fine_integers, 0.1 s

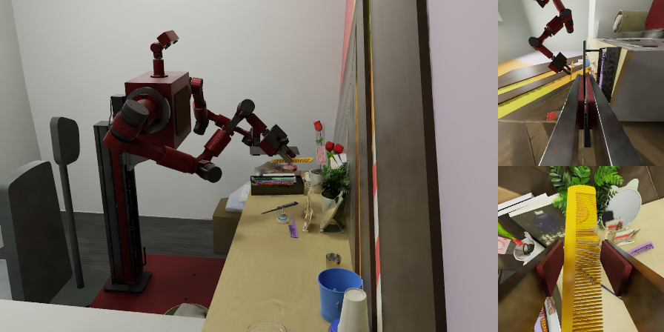R 548 33 239, 72 -9 -69, -27 -95 -16, 39. L 362 503 138, 14 -99 -1, -1 1 -100, 2. Camera 564 -1837 882, -10 93 -34, 99 10 0
54789,3311,23857,-28062,4898,-12213,3940,36226,50251,13777,-1572,21634,-21421,212

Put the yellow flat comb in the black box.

52820,12232,20987,-27923,2032,-11460,2688,36231,50249,13785,-1556,21628,-21420,0
